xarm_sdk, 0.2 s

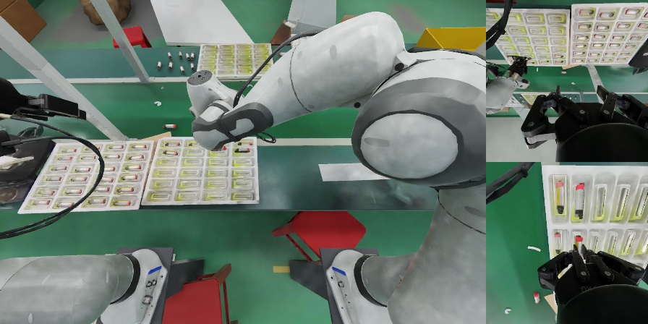R 467 117 61, -1 0 -100, -100 1 1, 14. L 348 424 393, 46 1 -89, -1 100 1, 88. Camera 63 -2 708, 45 2 -89, 0 -100 -2
right.set_servo_cartesian([466.6, 117.4, 61.1, 179.6, -0.2, -90.3])
right.set_gripper_position(137)
left.set_servo_cartesian([348.0, 424.0, 392.6, 179.6, 27.5, -179.5])
left.set_gripper_position(850)

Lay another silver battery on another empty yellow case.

right.set_servo_cartesian([465.3, 120.1, 55.1, 179.6, -0.2, -88.8])
right.set_gripper_position(0)
